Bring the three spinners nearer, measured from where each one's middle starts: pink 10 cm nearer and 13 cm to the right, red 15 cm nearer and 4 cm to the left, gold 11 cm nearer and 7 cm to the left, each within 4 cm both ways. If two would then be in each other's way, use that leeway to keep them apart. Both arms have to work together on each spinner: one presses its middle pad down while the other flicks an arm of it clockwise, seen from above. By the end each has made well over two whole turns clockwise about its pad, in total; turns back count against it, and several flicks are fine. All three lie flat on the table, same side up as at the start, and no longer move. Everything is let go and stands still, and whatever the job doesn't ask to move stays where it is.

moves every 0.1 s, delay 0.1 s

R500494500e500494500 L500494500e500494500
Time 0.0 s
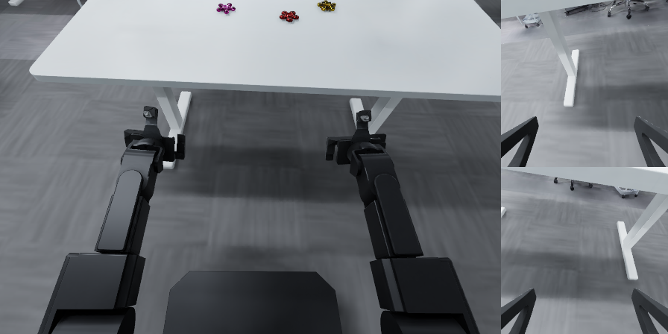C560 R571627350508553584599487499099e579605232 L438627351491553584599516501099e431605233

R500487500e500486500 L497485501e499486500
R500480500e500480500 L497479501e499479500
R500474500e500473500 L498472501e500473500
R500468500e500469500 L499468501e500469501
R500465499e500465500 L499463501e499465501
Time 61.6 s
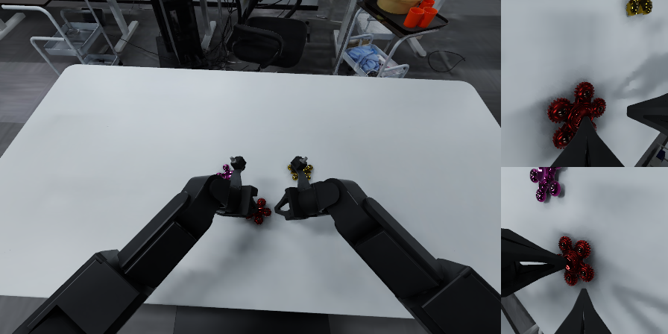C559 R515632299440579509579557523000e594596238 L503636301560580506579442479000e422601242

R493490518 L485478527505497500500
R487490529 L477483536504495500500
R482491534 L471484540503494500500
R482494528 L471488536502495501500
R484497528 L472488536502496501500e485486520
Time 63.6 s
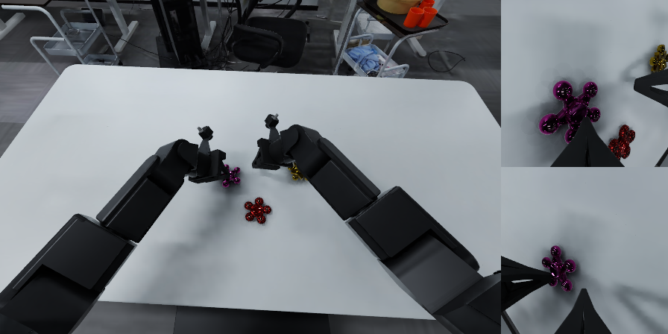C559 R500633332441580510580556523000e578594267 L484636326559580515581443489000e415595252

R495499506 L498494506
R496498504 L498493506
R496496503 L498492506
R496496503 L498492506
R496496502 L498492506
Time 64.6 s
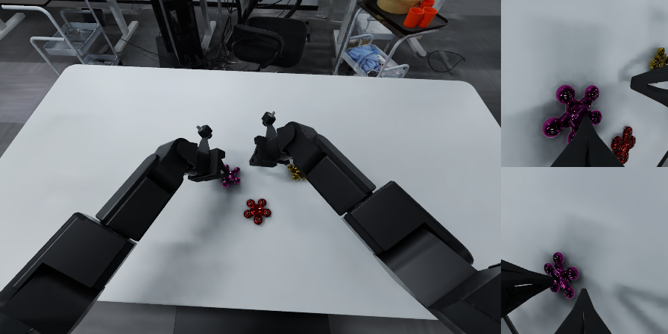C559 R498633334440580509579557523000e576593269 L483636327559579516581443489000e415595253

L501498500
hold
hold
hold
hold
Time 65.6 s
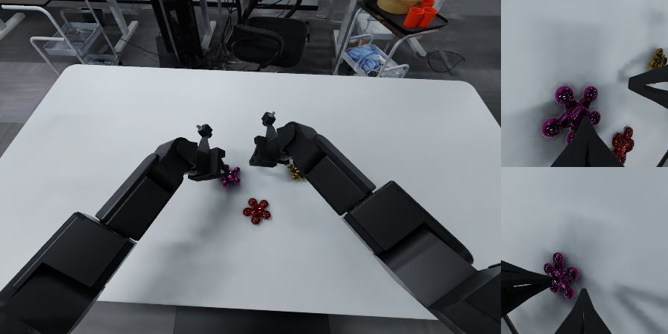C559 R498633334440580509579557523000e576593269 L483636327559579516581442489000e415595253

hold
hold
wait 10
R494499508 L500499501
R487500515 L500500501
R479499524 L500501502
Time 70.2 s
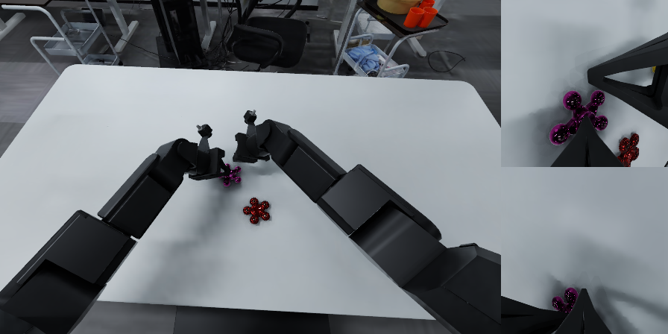C559 R487639339440580509579557522000e567591275 L483638329559579518581442487000e415595253

R523496453 L499503498
R526495450 L499504498
R524485467 L499503498
R520478482 L499503498
R506479497502499502500 L498503498
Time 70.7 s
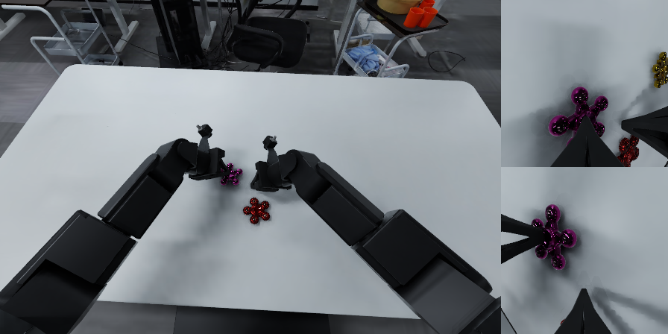C559 R500638319441580508580556522000e581596259 L483638329559579518581442487000e415595253

R499488500 L499504498
R497498498 L499503498
R498499499e496502497 L499503498
R498499499 L499503498
R497500499 L499504498
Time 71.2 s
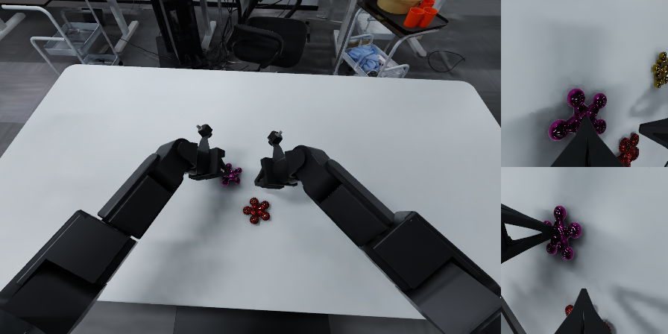C559 R502634319440580509579557523000e583596258 L483638329559579518581442487000e415595253

R494500497 L499503498
R494499497 L499503498
R496500498 L499503498
L499503498
L499503498
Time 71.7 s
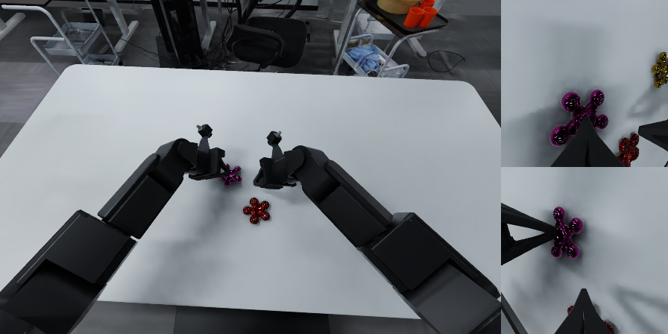C559 R501634319439579509578558523000e583596257 L483638329559579518581442487000e415595253

L499503498
L499504498
L499504498
L499503498
L499503498
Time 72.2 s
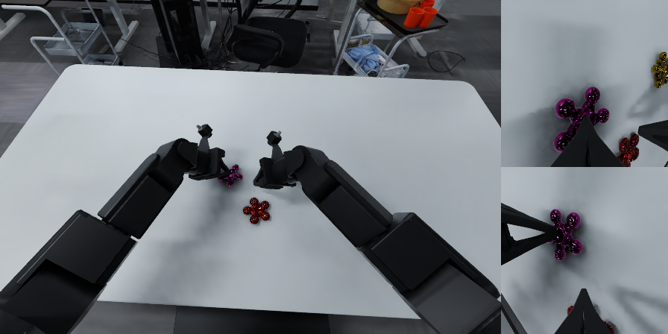C559 R501634319440579509579557523000e583596257 L483638329559579518581442487000e415595253

L499503498
L499503498
L499504498
L499504498
L498503498
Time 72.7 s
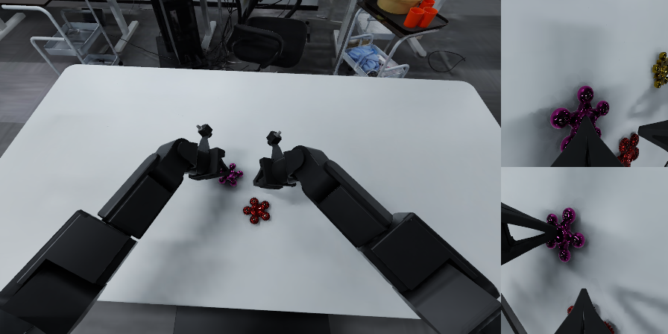C559 R501634319440579509579557523000e583596257 L483638329559579518581442487000e415595253

L498503498
L499503498
L498504498
L498503498
L498504498
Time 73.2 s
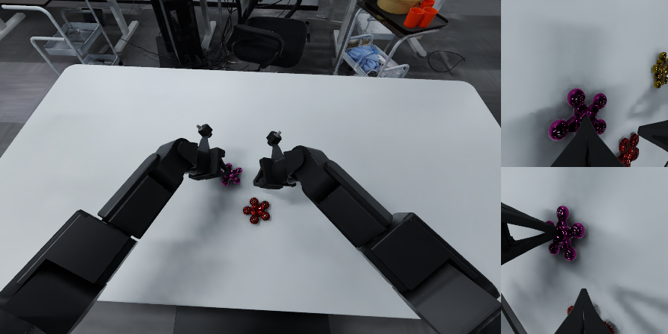C559 R501634319440579509579557523000e583596257 L483638329559579518581442487000e415595254

L499503498
L499503498
L499504497
L498504497
L498503498
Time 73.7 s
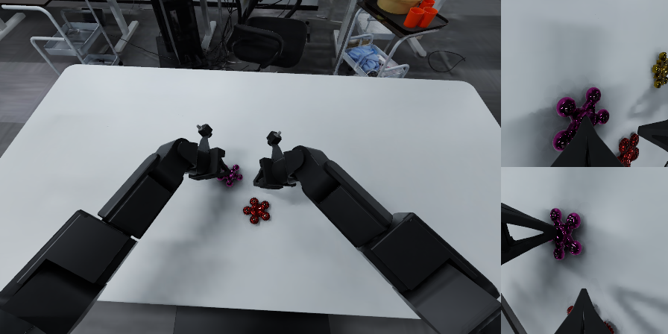C559 R501634319440579509579557523000e583596257 L483638329559579518581442487000e415595254

L498503498
L498504497
L499503498
L498503498
L498503498
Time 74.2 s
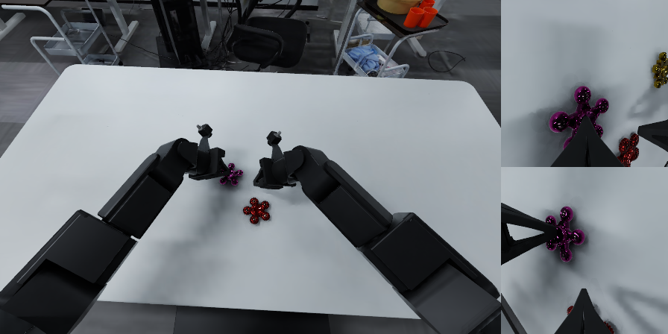C559 R501634319440579509579557523000e583596257 L483638329559579518581442487000e415595254

L499503498
L499503498
L499503498
L498503498
L498503498
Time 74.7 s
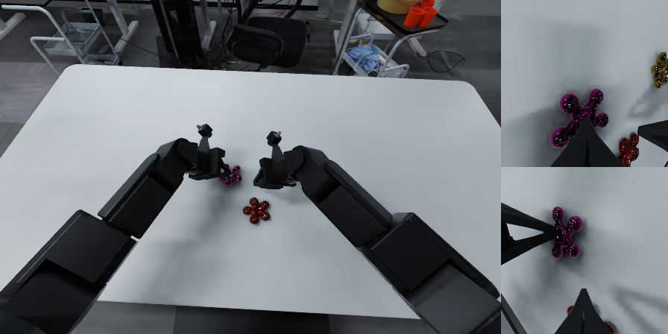C559 R501634319440579509579557523000e582596258 L483638329559579518581442487000e415595254

L499503498
L498503498
L499503498
L499503498
R492498507 L499503497
R484498513 L498503498
R479499518 L499503498
R482498518 L499503498
R488502514 L498503498
R491503510 L499503498
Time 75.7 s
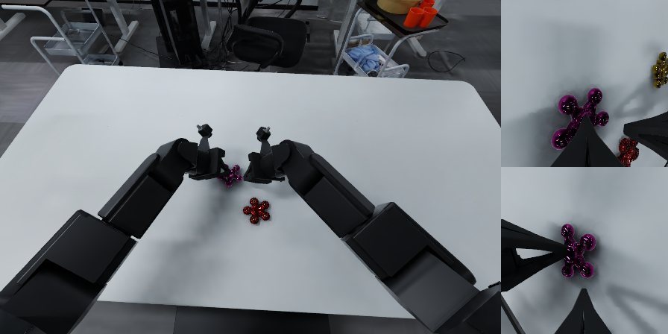C559 R494635323439579508578558523000e576597262 L483638329559579518581442487000e415595254

R492500510 L499503497
R493498509 L498503498
R495497508 L498503498
R498500506 L498504498
R499503505 L498503497
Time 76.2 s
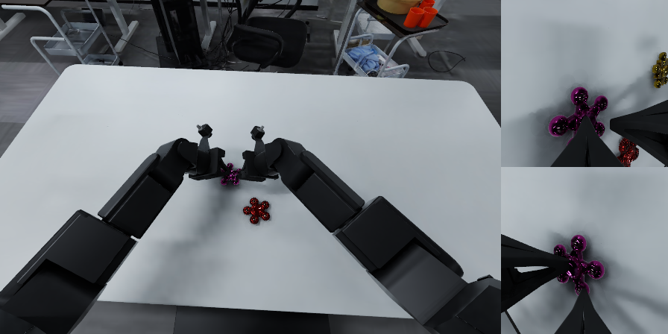C559 R490637325439579508578558522000e573596265 L483638329559579518581442487000e415595254

R500502504 L498503497
R500500504 L498503498
R499499504 L499503498
R499499503 L498503498
R500499502 L499503497
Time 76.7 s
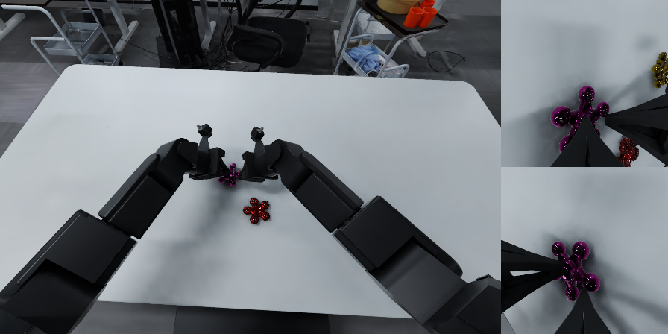C559 R491638326439579508578558523000e572596265 L483638329559579518581442487000e415595254

R499499502 L498503498
R500499502 L499503498
R500499502 L499503497
R499499502 L498503498
R500499502 L499503498
L499503498
L499503497
L499503497
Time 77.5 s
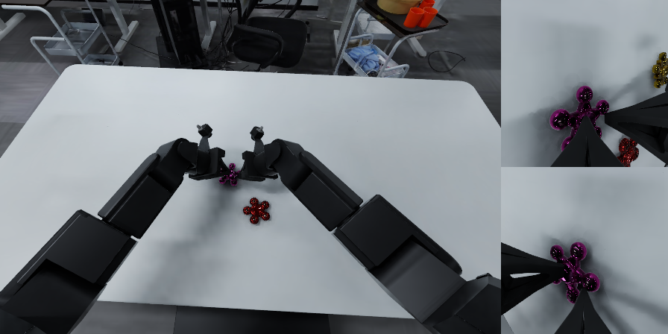C559 R490639326440579508579557523000e572596265 L483638329559579518581442487000e415595254

L499503498
R502493499 L499502498
R505487499 L499500498
R508479498 L499494499
R511473499 L498487500
R515475500503500500500 L499478500
R515479500 L502470501
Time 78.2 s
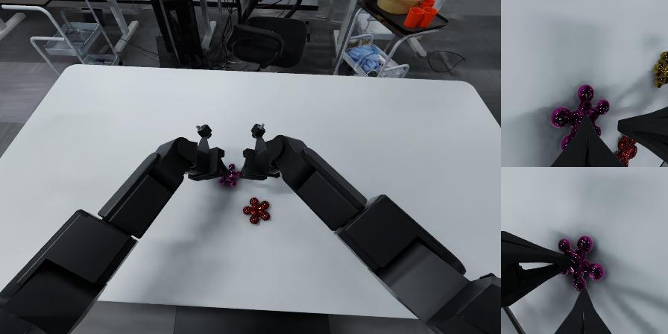C559 R492634325440580507579557522000e574596265 L483637328558580516581443491000e416595254

R520484504503502501500 L514473503504504500500
R527487507503504501500 L524480506504505500500
R537492509501505500500 L534487506503505500500
R538493506500504501500 L544489502502505499500
R534493506501503501500 L539491502501504499500
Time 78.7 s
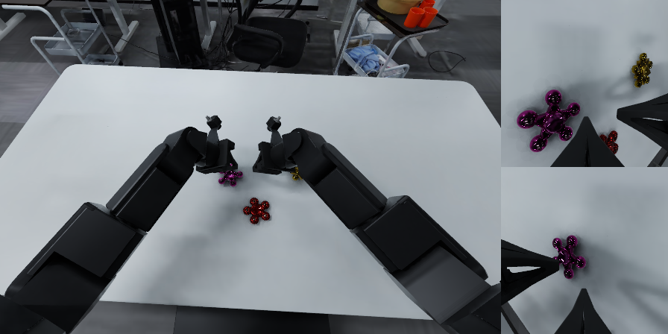C559 R502629327441580511580557520000e581594264 L492630329559579515581443486000e419595258

R534492506501504500500 L536492503501504500500
R535492505501504500500 L536492504501504501500
R533491505501503501500 L537491502501504500500
R536493506501503501500 L537491503502504499500
R536494506501503500500 L536493503501504500500
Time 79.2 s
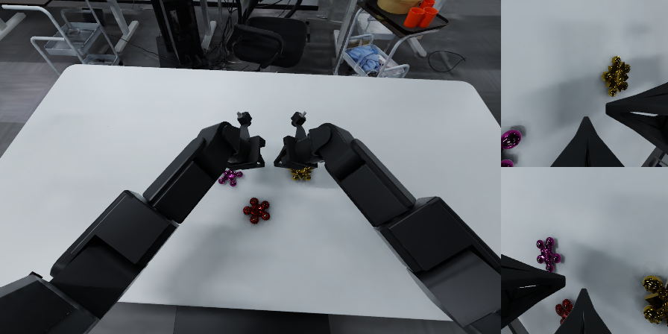C559 R516628331441579514580557517000e590592261 L509628330560579512580442482000e432596265

R536496506500504500500 L534493504501504500500
R536499505500504500500 L537491504502504500500
R537502506500504500500 L536492504502504501500
R537505505499504499500 L535493502501504500500
R540508506499505499500 L531502503501504500500
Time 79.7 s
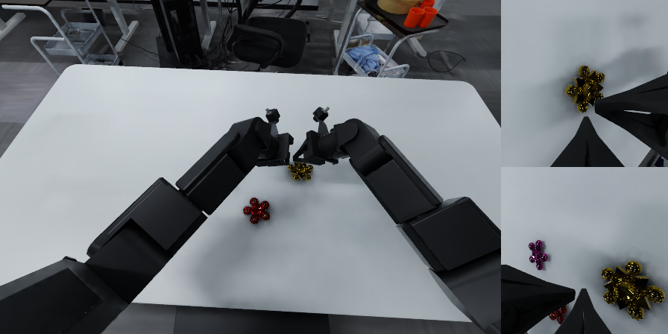C559 R529627334440579517580558514000e597589258 L526627331560579508579442478000e443594271

R537508506499505500500 L524511503501503500500
R536509504499505499500 L518515502500502501500
R525505501499503499500 L510508501
R521504500 L505503501e499493509
R519503502500502500500 L502500502e496493508
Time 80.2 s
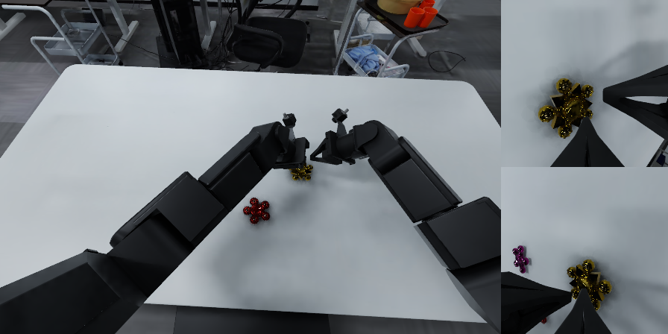C559 R541630337441579519581558511000e602587257 L536632332561579506578442476000e451593274

R523503503499504499500 L499501502502502501500
R521501502499503500500 L494504504
R517500501 L495503503
R516500502 L497501503
R517500502500502499500 L497501502
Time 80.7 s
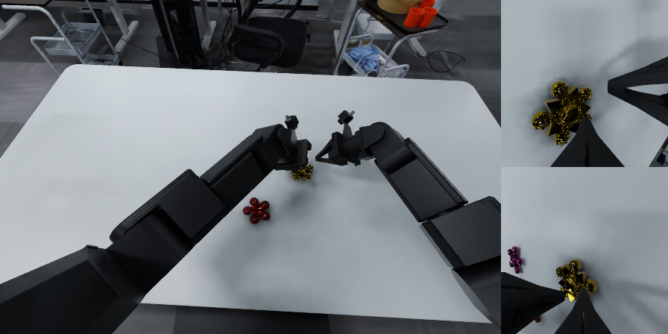C559 R546632338441579519581558509000e603586256 L537634332561579506577442475000e451592276

R517499503 L497501502
R516498503501502499500 L498500502e495495506
R513497502 L498500501e495495506
R510495501 L496498503
R508495501 L496497503
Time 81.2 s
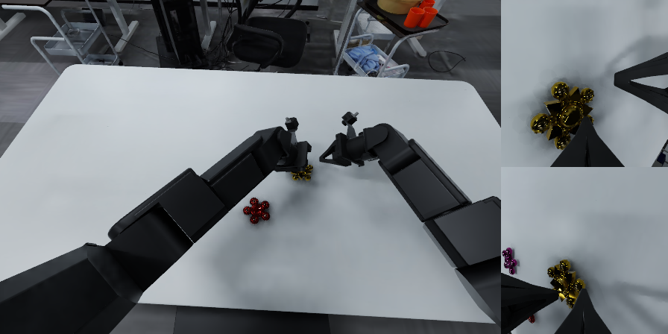C559 R549634338442579520581557508000e604585256 L537635331561579506577442475000e450592277

R508495501 L497497503
R508495501 L497497503
R508495501 L498496502
R506496501 L500496501
R502497500 L500497500
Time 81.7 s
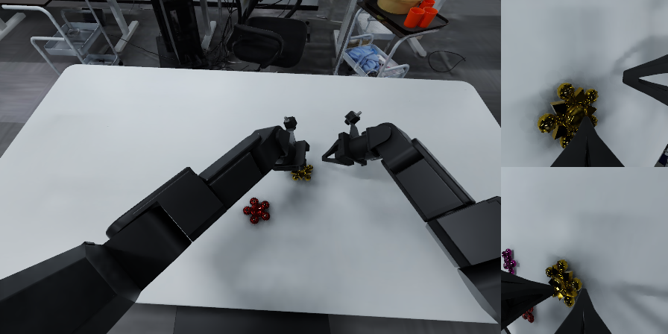C559 R551633339443579521582557507000e605585256 L536635332561579506578442474000e450591277

R499498499 L501497500
L501497500
L500498500
L500498500
hold
R500498500
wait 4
R496499508 L500500501
R492500515 L500501502
R486500527 L499503503
R479502533 L498503503
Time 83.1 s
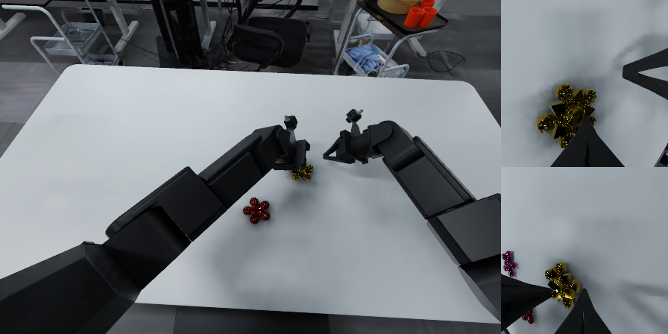C559 R551632342443579521582557507000e604584258 L536635332561579507577442473000e449591278

R476505535 L498504503
R480507531 L499504503
R488506521 L499503502
R490511507 L500504500e498495506
R490518497 L501504500e498495506
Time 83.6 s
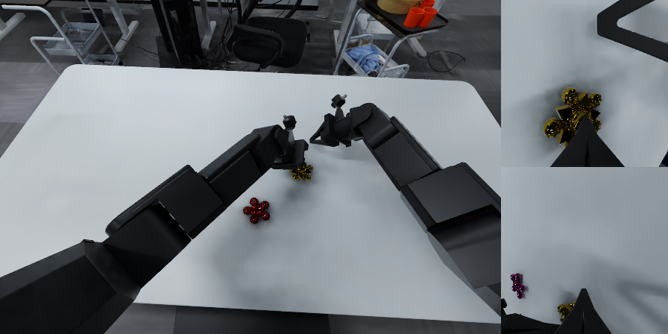C559 R544633354442578522581558508000e596583270 L536636333561579507577442473000e449591278

R489515495 L497505501
R490513490 L497506501
R493510488 L498506500
R494508487 L498506499
R495504492 L499504499
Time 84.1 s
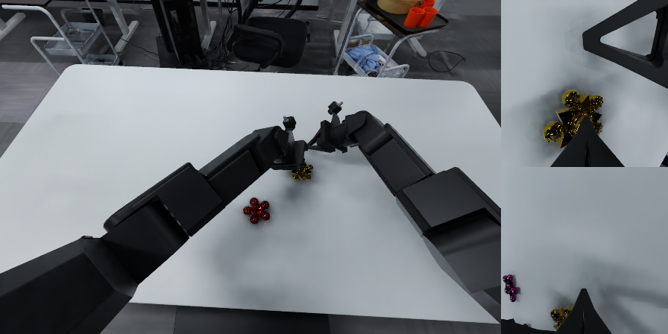C559 R542638352442579521581558506000e595585269 L536637334561579507577442473000e449590280

R497500495 L499504498
R499499494 L499505498
R500501491 L500505498e499496503
R503501491 L499506498e499496504
R502500495 L497505500
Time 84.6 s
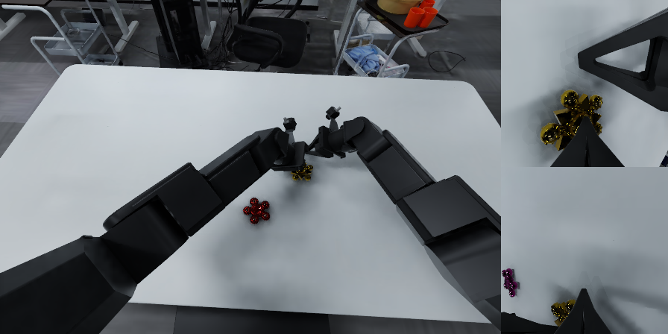C559 R541639348441578520581559507000e595586266 L537638333562578507577442473000e449589280

R501499499 L497504501
L498504499
L498504499
L498503499
L498503499
L498503499
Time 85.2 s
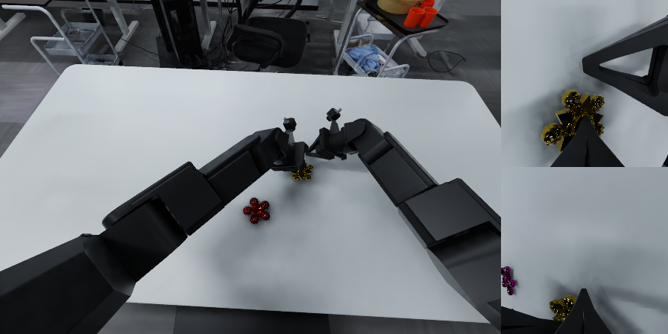C559 R541639347442579521581558507000e596586265 L537638333561579507577442473000e448589281

L498503499
L498503499
R501499490 L498503499
R503499480 L498503499
R506500464 L498503499
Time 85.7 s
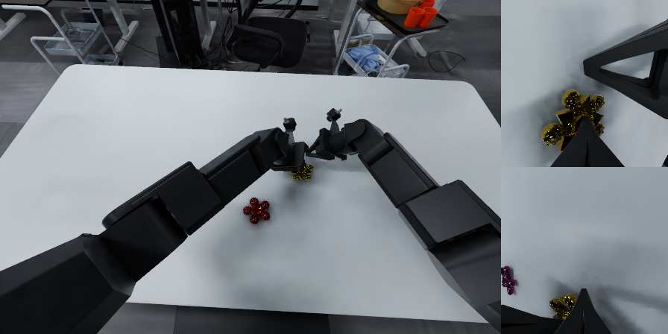C559 R541639345442579521581558507000e597587262 L537638333562579507577442473000e448589281

R509499456 L498503499
R512495450 L498503499
R514492447 L498503499
R516484462 L498503499
R514476477 L498503499
